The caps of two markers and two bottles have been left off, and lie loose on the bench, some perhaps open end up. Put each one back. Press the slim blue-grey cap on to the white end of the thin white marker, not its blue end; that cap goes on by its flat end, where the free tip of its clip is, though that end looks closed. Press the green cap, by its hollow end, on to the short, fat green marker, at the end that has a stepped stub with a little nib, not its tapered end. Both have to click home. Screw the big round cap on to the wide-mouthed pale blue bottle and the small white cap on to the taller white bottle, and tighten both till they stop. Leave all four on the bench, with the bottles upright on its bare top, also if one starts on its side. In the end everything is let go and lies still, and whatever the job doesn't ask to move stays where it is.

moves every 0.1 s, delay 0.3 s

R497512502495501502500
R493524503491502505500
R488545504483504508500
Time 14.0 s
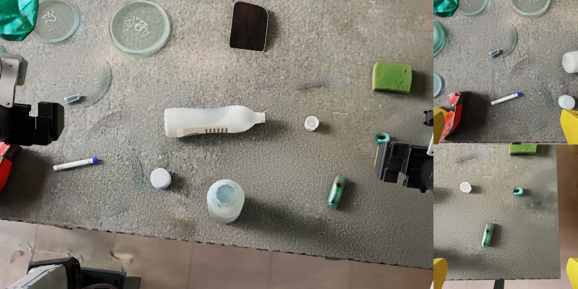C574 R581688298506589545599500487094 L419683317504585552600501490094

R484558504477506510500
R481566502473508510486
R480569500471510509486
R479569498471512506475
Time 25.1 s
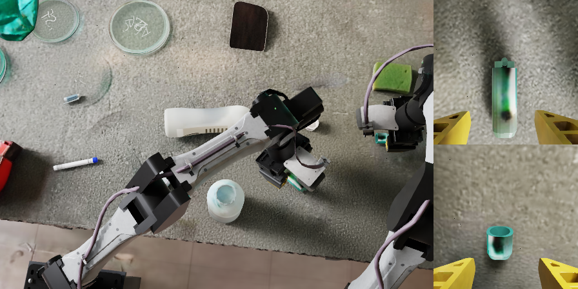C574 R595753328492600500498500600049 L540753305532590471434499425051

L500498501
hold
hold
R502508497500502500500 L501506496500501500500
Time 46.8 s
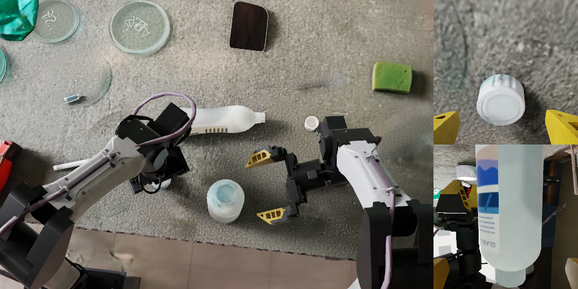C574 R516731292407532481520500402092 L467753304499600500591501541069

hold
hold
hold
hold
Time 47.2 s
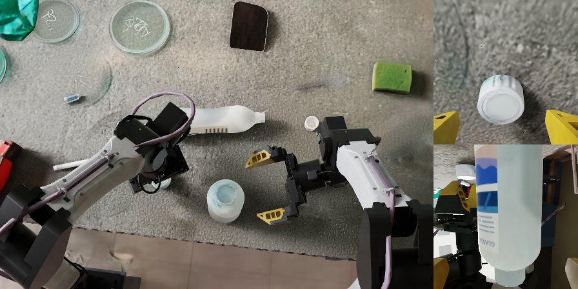C574 R516731292407531481520500402092 L467752304500600501591500542069

R488506496 L500509498
R476512492 L500519497499501499500
R476509490496500500500 L499522496
R484504491490502499500 L499522496
R483505494490503499500 L499519496497501501500
R476507494493502499500 L499518495496501502500
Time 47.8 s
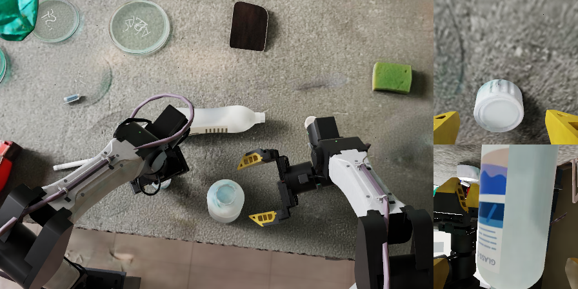C574 R511734291407533481523509403092 L467755305501600503591498542069

R478506492491502499500 L499513495496501502488
R484505493488503498500 L500510496497501501488
R494504496489503498495 L500509496497501501494
R498502498491502498495 L500508496497501501500
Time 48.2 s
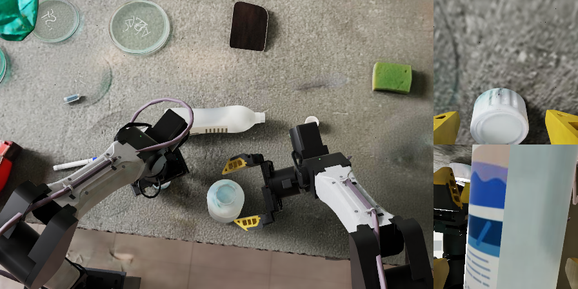C574 R504736290407532482523511403092 L467758305502600503591497541069

R500501500495502499500 L500507497497501501500
R500501500497501499500 L500507497497501501500
L500507497497501501500
L501504498
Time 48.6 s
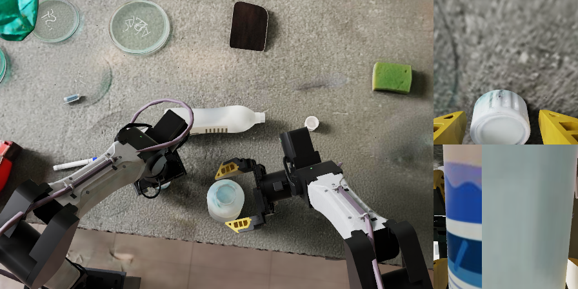C574 R501737288407532481521503402088 L467759304501600503591497541058

R500500500499500500470 L501502499499501500470
R500501500499500500470 L502500499499501500470
R500500500499500500486 L502500500500501500485
R500501501500500500487 L502500500500500499486
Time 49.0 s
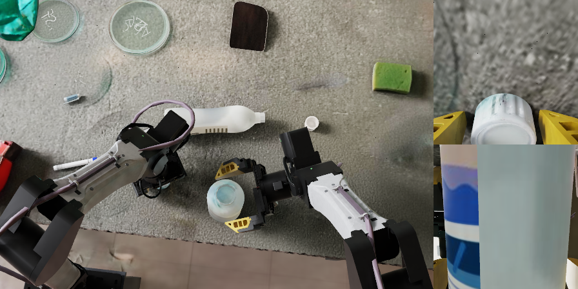C574 R501737288407531481521502402080 L467761304500600501591500542051

R500501501500500500487 L501500500500500499486
L501500500500500500486
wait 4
R498499498503500497490 L500491500
R496498495506500495490 L500483499
R494497493509500493490 L502465496500496499490
R493497491510500492490 L506448494502492498490
R496498494507501494490 L517428493507484498490
R498499497504501497490 L526418491511477499490
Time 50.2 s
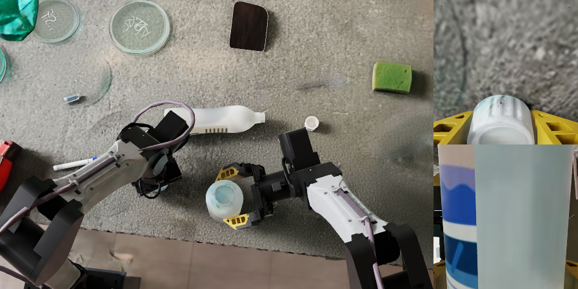C574 R500737287408534481521503402072 L465760302497600497591504542043

L534417491514476498490
L536419493516476497490
L540423491516479495490
L543426488515481493490
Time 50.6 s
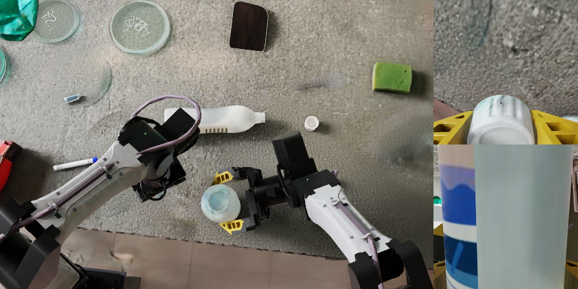C574 R498736286410540483522508403072 L470740296495600496586506551043

L548443482510483490490
L551459478506485489490
L539485481502487492490
L528501486500489494490
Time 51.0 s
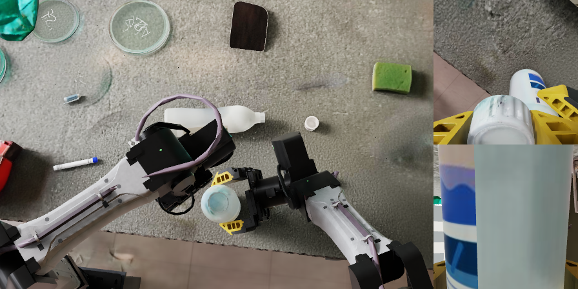C574 R498736286410541484521509403072 L485715290501600507577495563043

L513509495500491496490
L505511499500494498490
L497509499500496501490
L496503499
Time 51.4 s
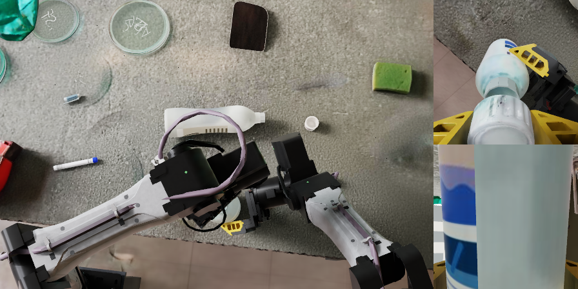C574 R498736285410541484521509403072 L497710285508599510571488569043

L497500499
L497500499
L497500499
L497500499
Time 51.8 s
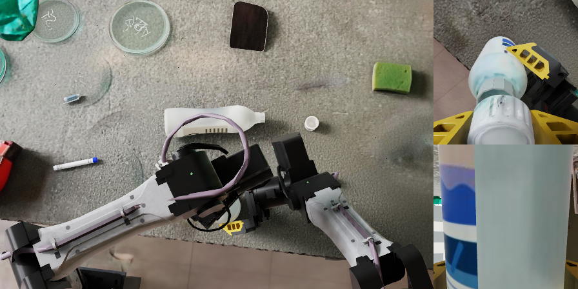C574 R498736285410541484521509403072 L499713285509599510568487572043

L498499499
L498498499
L498497500
L499497500
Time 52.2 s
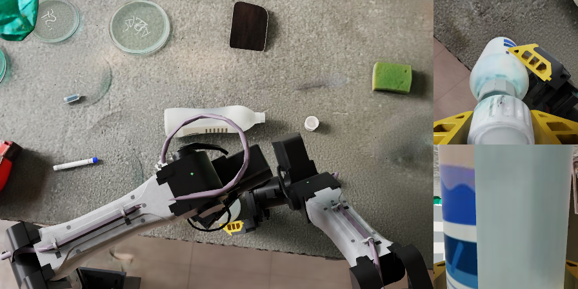C574 R498736285410541484521509403072 L499714285509599509567487573043

L499496501
L499496500
L499496500
L499497500
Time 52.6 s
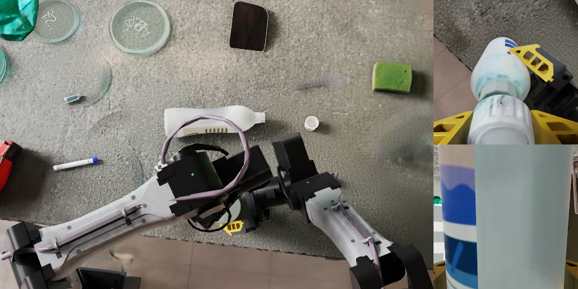C574 R498736285410541484521509403072 L499714284508599509567488573043

L499498500
hold
hold
hold
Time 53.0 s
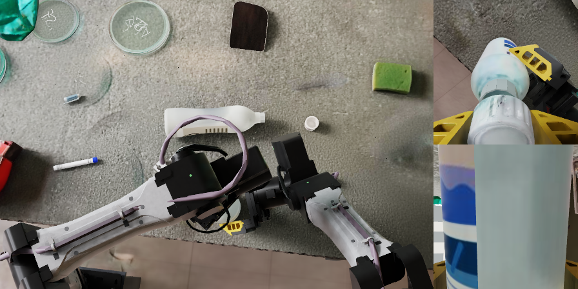C574 R498736285410541484521509403072 L499713284509599510567486573043

L501502497
L502504494499501500490
L502507495
L502508498
L501508500
L501508501
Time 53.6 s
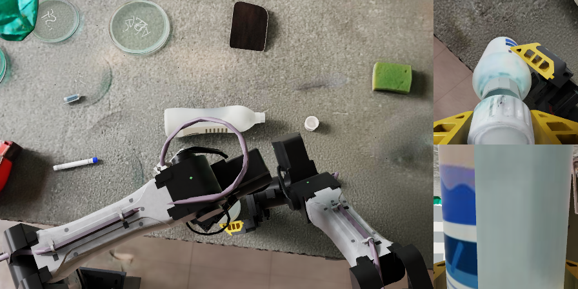C574 R498736285410541484521509403072 L499714283509599510567487573043

L501508501
L500508501
L500509501
L500508501
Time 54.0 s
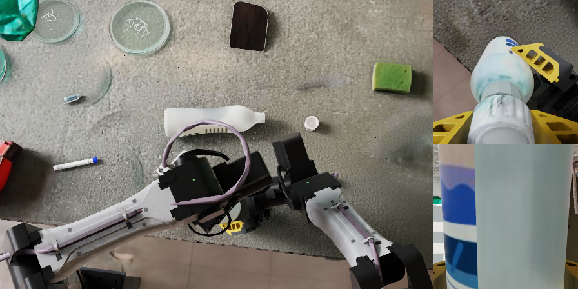C574 R498736285410541484521509403072 L499716283509599510568487573043

L500506501
L500503500
hold
hold
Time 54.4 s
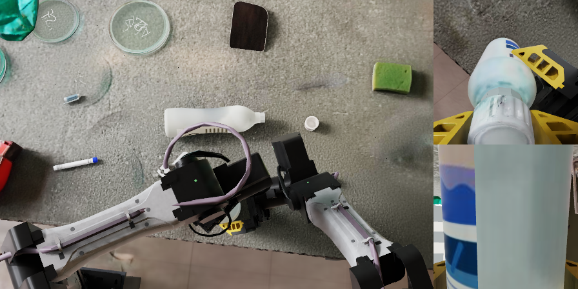C574 R498736285410541484521509403072 L499719284508599511568486572043

hold
L499506500498499501490
L499512499
L499516499497500502490
L498517499497500503490
L498517498497500504490
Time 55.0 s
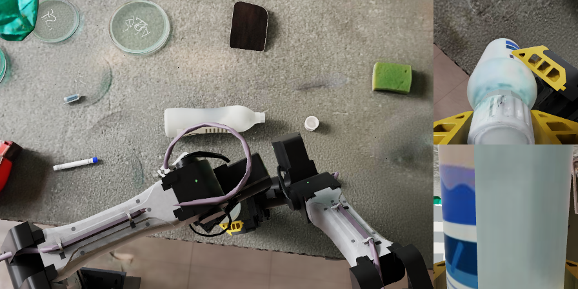C574 R498736285410541484521509403072 L499720284508599511568486572043

L497519498497500504490
L497522498496500505490
L496525497495500506490
L496525497496512508490
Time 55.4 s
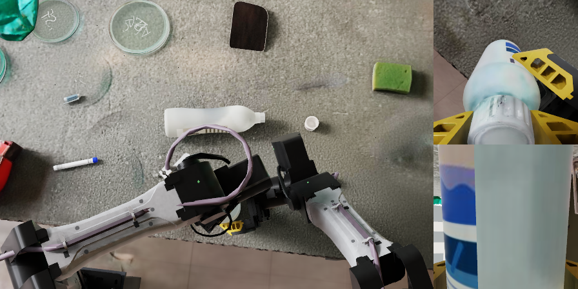C574 R498736285410541484521509403072 L500723284509599511567486572043

L496525498497524509490
L496524498498534510490
L496524497498539511490
L496524497498542511490
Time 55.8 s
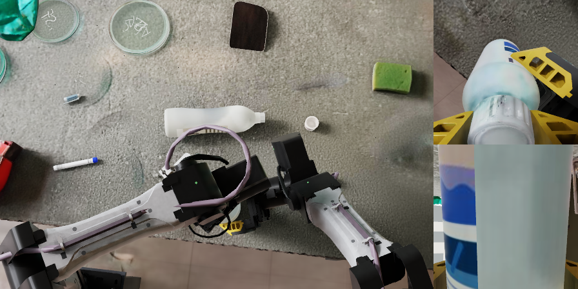C574 R498736285410541484521509403072 L500723284510599512571485569043

L496523497498543511490
L496522497498544512490
L496522497498544512490
L496522498498544512490
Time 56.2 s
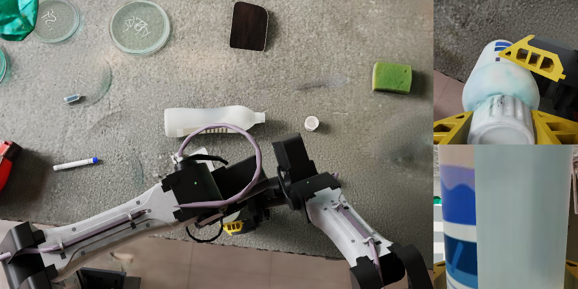C574 R498736285410541484521509403072 L500723284511599512590485540043

L497521498498545511490
L497521498499545511490
L497521498499545511490
L496521498499547512490
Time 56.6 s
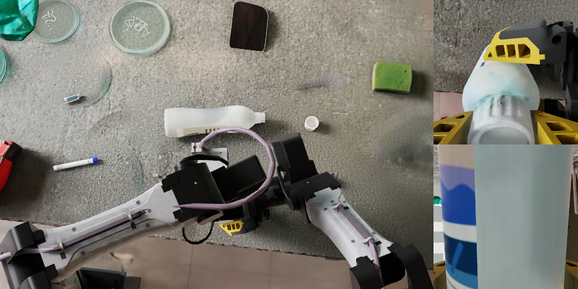C574 R498736285410541484521509403072 L500723284511599512599489501043

L496521497499549512490
L496521497499549512490
L496519497499549512490
L496519497499549512490
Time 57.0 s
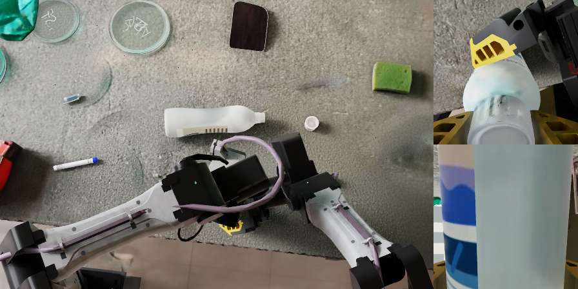C574 R498736285410541484521509403072 L500723284511599512593494463043

L497521498499549512490
L500500500500500500490
R500499498 L500500500500500500490
R500499498502498501490
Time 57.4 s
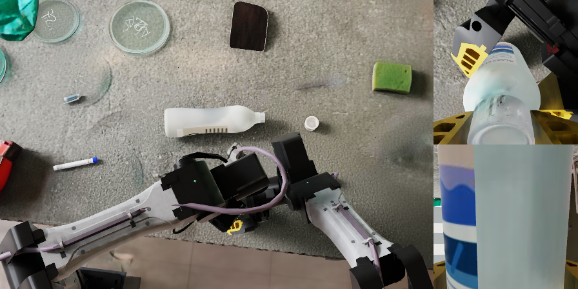C574 R498736286410542485520508402072 L500723284512599511578498437043

L498501500
L498501500
L497505499499497502490
L497509499498495503490
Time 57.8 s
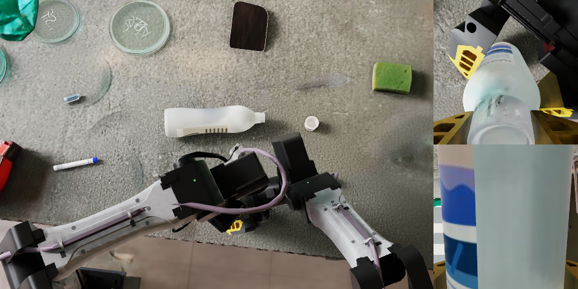C574 R498736286410542485520508402072 L500723284512599511575498434043

L496514499497494503490
L495518499496492504490
L494522499495490505490
L493525499495488506490
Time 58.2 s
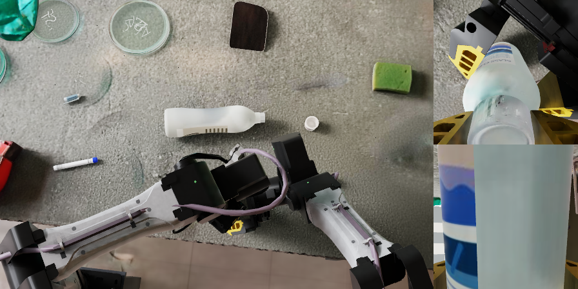C574 R498736285410541484521508403072 L500723284512599511575498434043

L493525499495489506490
L493525499495489507490
L493525499495496508490
L493524499495503508490
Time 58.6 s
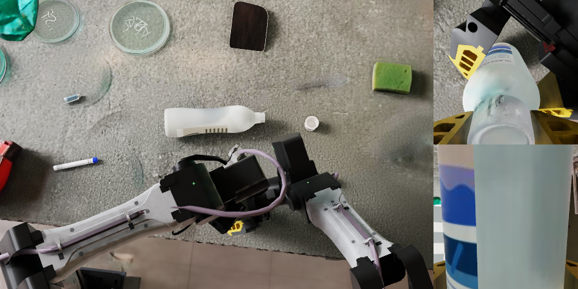C574 R498736285410541484521509403072 L500723284513598512577498436043

L493524499496509509490
L493525499497514510490
L493525500497520510490
L493525499497524511490
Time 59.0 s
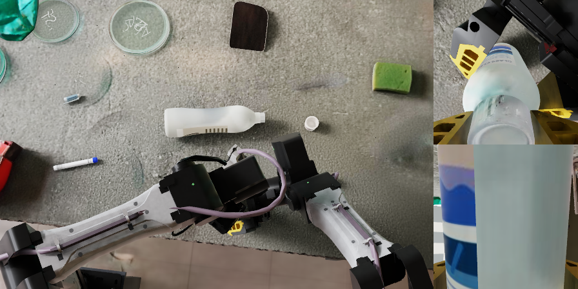C574 R498736285410541484521509403072 L500723284513598512577497437043

L493524499498529511490
L500500500500500500490
L500500500500500500490
hold
